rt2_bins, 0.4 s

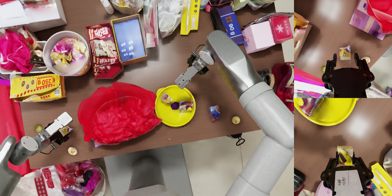R 478 -297 85, -8 10 -99, 82 58 -1, 33. L 339 281 81, 14 -22 -97, -85 -52 -1, 50. Camera 358 -74 1175, 4 -1 -100, -20 -98 0

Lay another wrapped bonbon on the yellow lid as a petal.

0 94 156 129 128 128 167 254 128 128 128 128 128 128 69
